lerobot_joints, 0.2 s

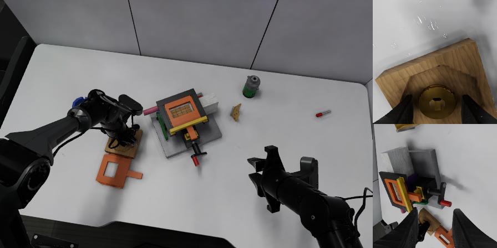R joints 16 70 -46 24 38 67, 284 -178 216, 48 39 -79, -77 -24 -59, 31. L joints -17 118 -74 0 49 10, 364 202 33, -1 0 -100, -44 -90 0, 45. Camera 101 -46 870, 38 6 -92, 16 -99 0
{"right_j1.pos": 16.0, "right_j2.pos": 69.8, "right_j3.pos": -46.1, "right_j4.pos": 24.4, "right_j5.pos": 38.5, "right_j6.pos": 67.4, "right_grip.pos": 31, "left_j1.pos": -16.9, "left_j2.pos": 117.8, "left_j3.pos": -74.1, "left_j4.pos": 0.3, "left_j5.pos": 49.3, "left_j6.pos": 10.1, "left_grip.pos": 45}

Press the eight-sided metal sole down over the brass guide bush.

{"right_j1.pos": 16.0, "right_j2.pos": 69.8, "right_j3.pos": -46.1, "right_j4.pos": 24.4, "right_j5.pos": 38.5, "right_j6.pos": 67.4, "right_grip.pos": 31, "left_j1.pos": -16.9, "left_j2.pos": 117.9, "left_j3.pos": -73.2, "left_j4.pos": 0.3, "left_j5.pos": 47.7, "left_j6.pos": 10.0, "left_grip.pos": 44}
